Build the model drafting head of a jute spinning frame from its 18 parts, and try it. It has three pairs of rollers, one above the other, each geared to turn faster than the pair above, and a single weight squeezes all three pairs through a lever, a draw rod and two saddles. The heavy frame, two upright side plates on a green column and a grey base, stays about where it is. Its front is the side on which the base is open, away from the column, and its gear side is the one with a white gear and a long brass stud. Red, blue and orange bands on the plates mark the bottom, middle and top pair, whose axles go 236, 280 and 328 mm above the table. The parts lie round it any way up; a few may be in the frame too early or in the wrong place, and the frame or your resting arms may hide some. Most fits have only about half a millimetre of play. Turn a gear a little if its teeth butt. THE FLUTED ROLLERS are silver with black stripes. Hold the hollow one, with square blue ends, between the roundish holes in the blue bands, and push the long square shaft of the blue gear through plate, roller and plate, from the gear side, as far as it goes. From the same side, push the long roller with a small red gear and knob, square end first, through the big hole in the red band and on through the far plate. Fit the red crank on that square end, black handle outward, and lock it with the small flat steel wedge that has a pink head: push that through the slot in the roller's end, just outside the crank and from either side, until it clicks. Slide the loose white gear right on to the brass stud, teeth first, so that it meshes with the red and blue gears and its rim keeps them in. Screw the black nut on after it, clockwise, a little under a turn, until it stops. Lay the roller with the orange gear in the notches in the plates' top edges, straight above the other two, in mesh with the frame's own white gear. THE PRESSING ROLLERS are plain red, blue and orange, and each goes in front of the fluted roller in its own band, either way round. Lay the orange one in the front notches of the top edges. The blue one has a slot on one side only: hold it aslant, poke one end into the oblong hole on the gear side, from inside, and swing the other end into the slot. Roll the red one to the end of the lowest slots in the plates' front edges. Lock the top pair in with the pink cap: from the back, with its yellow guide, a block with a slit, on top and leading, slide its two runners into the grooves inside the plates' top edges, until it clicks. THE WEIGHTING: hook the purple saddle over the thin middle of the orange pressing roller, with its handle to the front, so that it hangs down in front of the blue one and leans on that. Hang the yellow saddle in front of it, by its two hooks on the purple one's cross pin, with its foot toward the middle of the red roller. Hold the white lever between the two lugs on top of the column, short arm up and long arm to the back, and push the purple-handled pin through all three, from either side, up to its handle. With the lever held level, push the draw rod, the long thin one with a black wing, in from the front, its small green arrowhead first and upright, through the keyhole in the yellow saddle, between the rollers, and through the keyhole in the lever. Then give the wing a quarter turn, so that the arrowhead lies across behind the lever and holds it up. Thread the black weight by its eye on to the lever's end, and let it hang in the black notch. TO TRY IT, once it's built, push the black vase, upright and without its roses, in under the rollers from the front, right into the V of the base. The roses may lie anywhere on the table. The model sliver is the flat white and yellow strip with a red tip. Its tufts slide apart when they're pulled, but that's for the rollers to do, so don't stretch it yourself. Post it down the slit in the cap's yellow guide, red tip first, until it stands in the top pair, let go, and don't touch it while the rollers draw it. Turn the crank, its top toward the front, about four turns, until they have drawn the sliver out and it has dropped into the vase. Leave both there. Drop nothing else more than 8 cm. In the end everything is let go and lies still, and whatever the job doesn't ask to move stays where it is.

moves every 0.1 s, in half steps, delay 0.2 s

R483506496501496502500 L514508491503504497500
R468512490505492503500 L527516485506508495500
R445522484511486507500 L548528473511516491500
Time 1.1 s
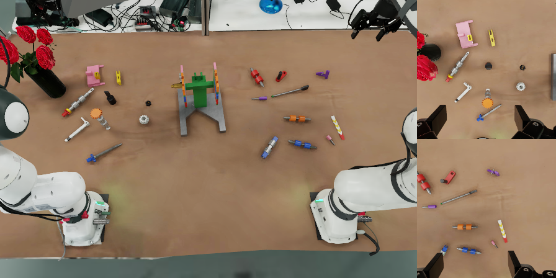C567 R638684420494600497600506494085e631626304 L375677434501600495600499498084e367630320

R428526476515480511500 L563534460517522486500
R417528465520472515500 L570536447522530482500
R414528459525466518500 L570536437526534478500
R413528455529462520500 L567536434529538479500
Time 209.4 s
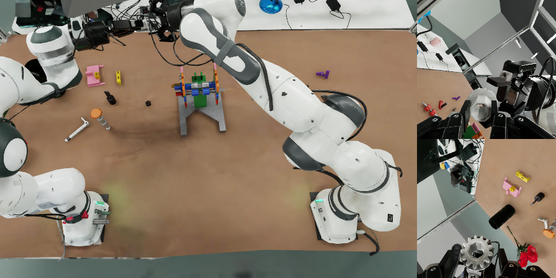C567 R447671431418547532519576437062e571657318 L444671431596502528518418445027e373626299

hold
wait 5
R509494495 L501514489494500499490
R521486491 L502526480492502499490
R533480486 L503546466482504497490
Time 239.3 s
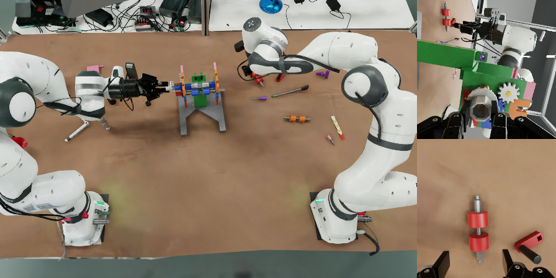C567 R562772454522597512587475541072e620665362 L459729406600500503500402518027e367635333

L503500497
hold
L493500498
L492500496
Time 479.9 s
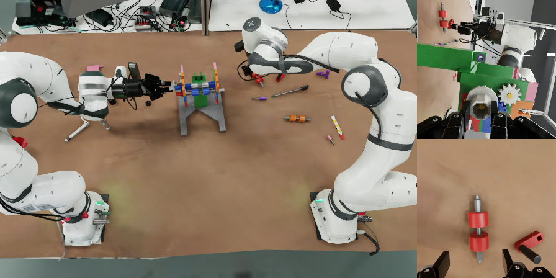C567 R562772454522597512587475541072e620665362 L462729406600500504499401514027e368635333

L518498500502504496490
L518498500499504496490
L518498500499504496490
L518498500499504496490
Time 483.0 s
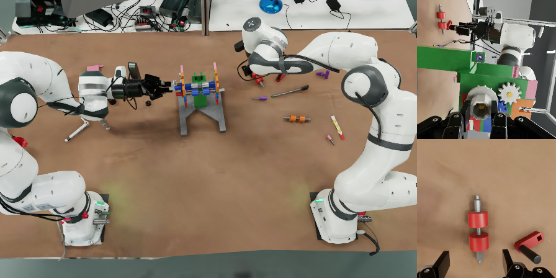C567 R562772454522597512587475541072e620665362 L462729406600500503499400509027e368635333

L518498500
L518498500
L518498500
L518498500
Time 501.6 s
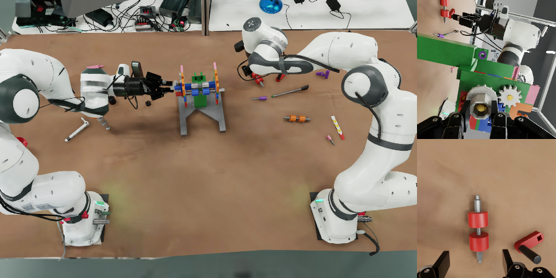C567 R562772454522597512587475541072e620665362 L464729406600498498499402522027e367637336

L517498496
L517498496
L517498496
L517498496
L517498496
L517498496
L517498496506500498490
L517498496514500498490
L517498496524500501490
L517498496530500501490
L517498496524500501490
L517498496516500500490
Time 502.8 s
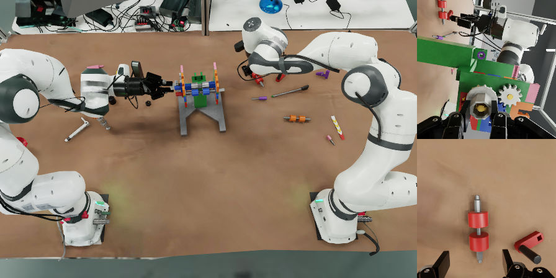C567 R562772454522597512587475541072e620665362 L464729406600498498498401514027e367637336

L517498496510500499490
L517498496508500501490
L517498496506500501490
L517498496
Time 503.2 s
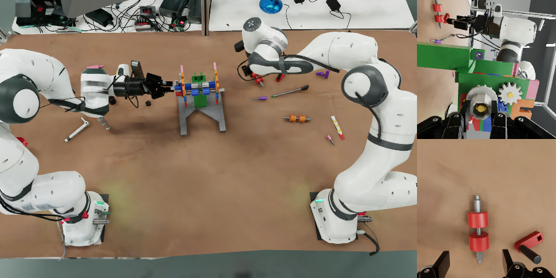C567 R562772454522597512587475541072e620665362 L464729406600498498498401510027e367637336

L517498496
L517498496
L517498496
L517498496
L517498496
L517498496
L517498496
L517498496497500500490
L517498496489500499490
L517498496482500500490
L517496496475500498490
L517496496472500497490
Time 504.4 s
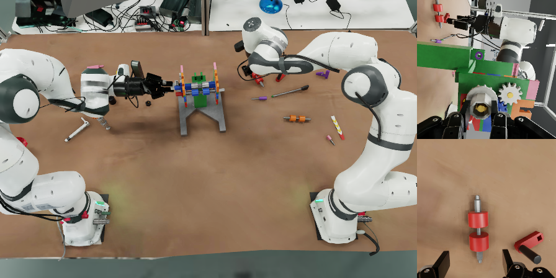C567 R562772454522597512587475541072e620665362 L464729406600498498498401513027e367637336

L516498494472502497490
L515498496479502497490
L515498496487502497490
L515498496493502495490
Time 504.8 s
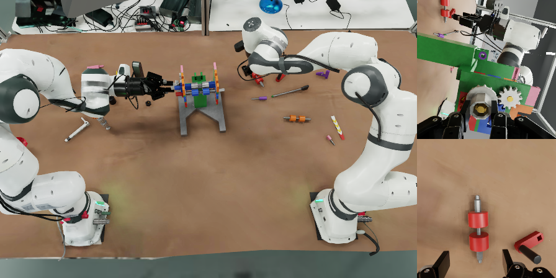C567 R562772454522597512587475541072e620665362 L464729406600498498499403525027e367638336

L515498496
L515498496
L515498496
L515498496
L515498496
L513498494
L513498494
L513498494
L513498494
L512498495
L513500497497500497490
L513500500
L513500500
L513500500
L513500500
L513500500
L513500500
L513500500
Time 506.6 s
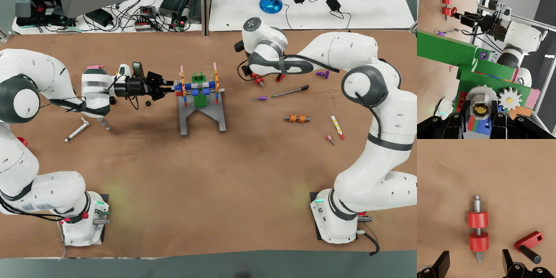C567 R562772454522597512587475541072e620665362 L465729406600497498498404527027e367638337

L513500500
L513500500
L513500500
L513500500
L513500500
L513500500
L513500500
L513500500504500499490
L512500498510500499490
L512500498516500500490
L513500497518500500490
L513500497516502500490
L512500495511502501490
L510500497508502501490
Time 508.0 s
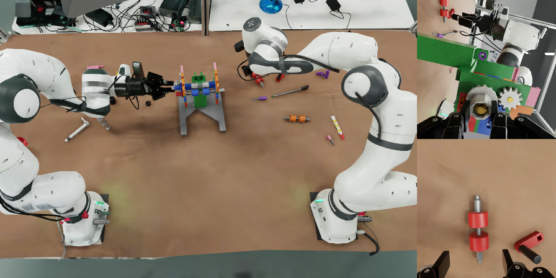C567 R562772454522597512587475541072e620665362 L465729406600497498498402521027e367638337

L510500497507502499490
L510500497506502501490
L510500497
L510500497
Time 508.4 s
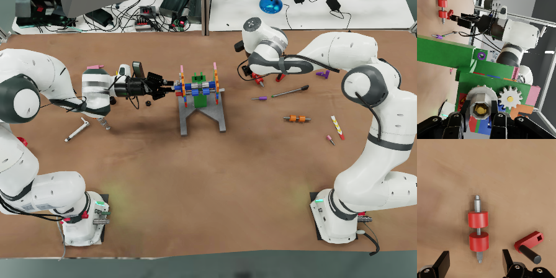C567 R562772454522597512587475541072e620665362 L465729406600497498498402520027e367638337

L510500497
L510500497
L510500497
L510500497
L510500497
L510500497
L515498496511502501490
L519498495517502502490
L519498495516502500490
L519498495511502501490
L517498496508502501490
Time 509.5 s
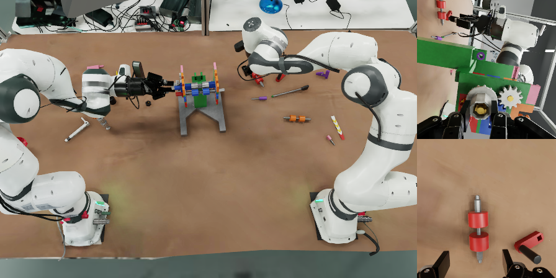C567 R562772454522597512587475541072e620665362 L465729406600497498498401516027e367638337

L517498496506502501490
L516498494506502501490
L516498494
L516498494
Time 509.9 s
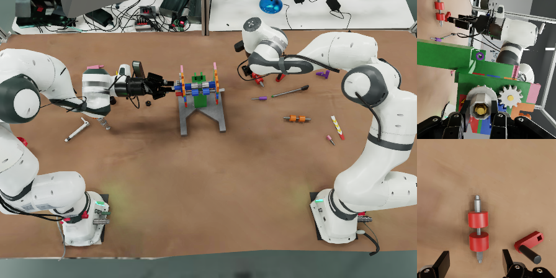C567 R562772454522597512587475541072e620665362 L465729406600498498498401515027e368638337

L516498494
L516498494
L513498494
L513498494
L512498495
L511498494
L509498495
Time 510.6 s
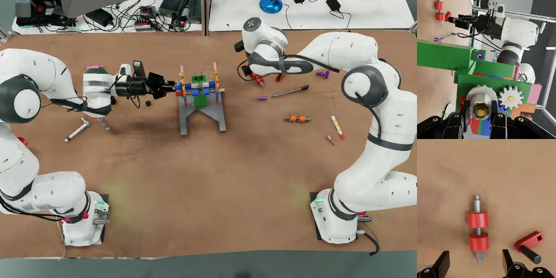C567 R562772454522597512587475541072e620665362 L466729406600498498499401514027e368638337

L508498494
L508498494
L508498494
L508498494
L508498494
L508498494
L508498494
L508498494
L508498494
L509500495
L510500499503500500490
L510500499
L510500499
L509500498
L509500498
L509500498
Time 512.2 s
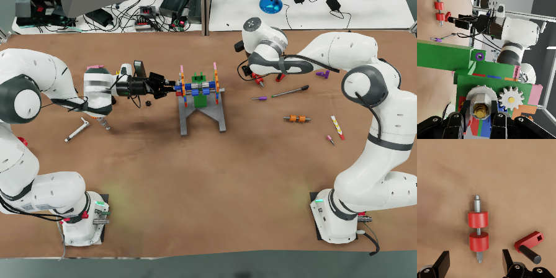C567 R562772454522597512587475541072e620665362 L467729406600499498499401514027e368638337

L509500498
L507500499
L507500499
L507500499
L507500499
L506500498
L506500498
L506500498
L509500498496500498490
L512500495490500498490
L512500495490500498490
L510500497493500498490
L510500497
L510500497
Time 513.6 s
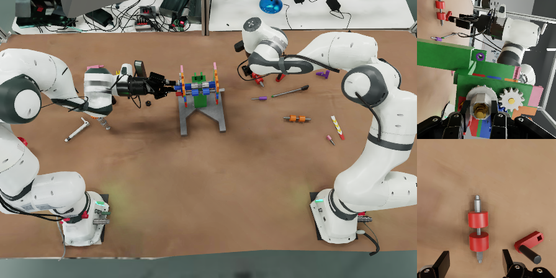C567 R562772454522597512587475541072e620665362 L467729406600498498499401516027e368638337

L510500497
L510500497
L510500497
L510500497
L510500497
L510500497
L510500497
L510500497
L509500495
L515498496504502499490
L519498495510502499490
L519498495510502499490
L518498493507502499490
L515498493
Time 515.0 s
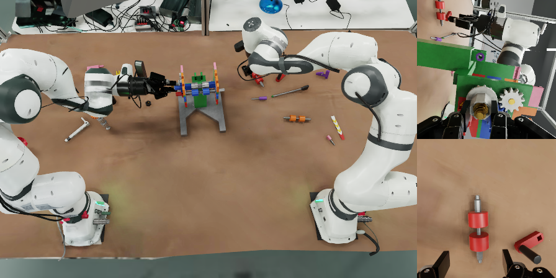C567 R562772454522597512587475541072e620665362 L468729406600499498499401515027e368638337

L511498494
L511498494
L511498494
L511498494
L511498494
L511498494
L511498494
L511498494
L511498494
L511498494
L507500496
L503502497504500499490
L503502497
L503502497
L503502497
L503502497
L503502497
L503502497
L503502497
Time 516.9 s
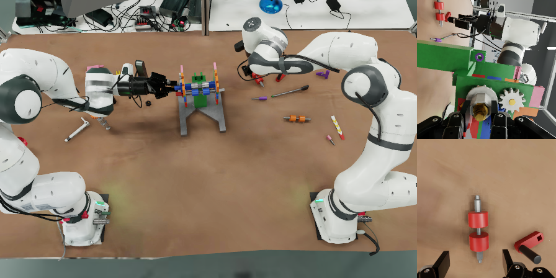C567 R562772454522597512587475541072e620665362 L468729406600499498499401514027e369638337

L503502497
L503502497
L503502497
L503502497
L503502497
L503502497
L502500499
L500500500500500500490
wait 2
L500500500500500500518
L500500500500500500518
L500500500500500500518
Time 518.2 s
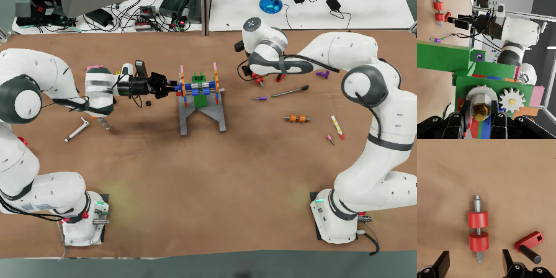C567 R562772454522597512587475541072e620665362 L468729406600499498499401513027e369638337

L497500503500500500512
L489502506
L489504506
L489504506
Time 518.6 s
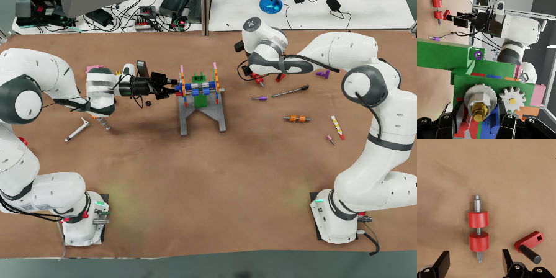C567 R562772454522597512587475541072e620665362 L469729406600498497499401514045e369638337

L489504506
L489504506
L489504506
L489504506
L489504506
L489504506
L489502506
L489502506
L491500505
L492498506
L494498505
L494498505
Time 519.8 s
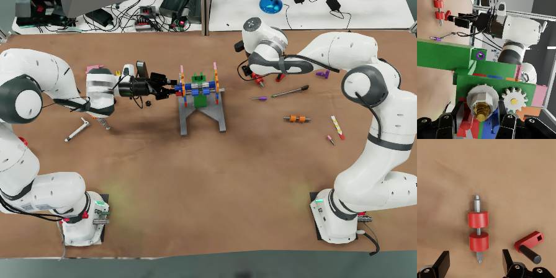C567 R562772454522597512587475541072e620665362 L469729406600499498499401514045e369638337

L494498505
L494498505
L494498505
L494496505
L494496505
L495496504
L498496504
L500494503
L500494503
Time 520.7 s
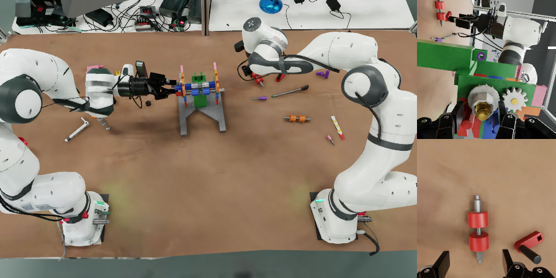C567 R562772454522597512587475541072e620665362 L468730406600499498499401514045e369638337

L500494503
L500494503
L500494503
L500494503
L500494503
L501496502
L500496500
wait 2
R506518501499500498500
R511538501
R517554504496500498500
R516560507
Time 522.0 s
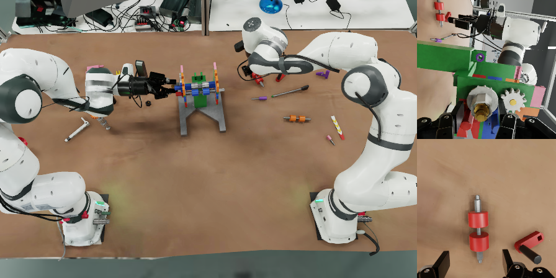C567 R562774453522597511587475542072e620666362 L468729407600499498499401513045e368638337

R513554513
R508544516
R507534518
R504524517
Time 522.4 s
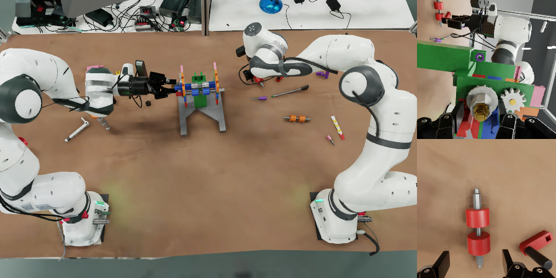C567 R565782452523597508588476542072e620669364 L468729406600499498499401513045e368638337

R503520519
R503518519
R503520519
R503522519
